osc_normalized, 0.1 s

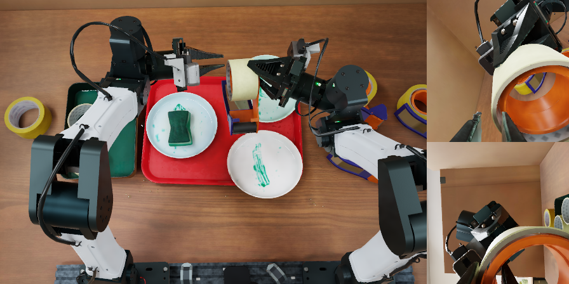R 405 -36 257, 40 92 6, -4 8 -100, 18. L 421 37 255, 11 -99 -7, -78 -5 -62, 16. Camera 27 36 890, 33 1 -94, 0 -100 -2

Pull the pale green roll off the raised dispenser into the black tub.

[0.000, 0.000, 0.000, 0.000, 0.000, 0.000, 1.00, 0.003, -0.018, -0.001, -0.003, 0.004, -0.006, 0.66]
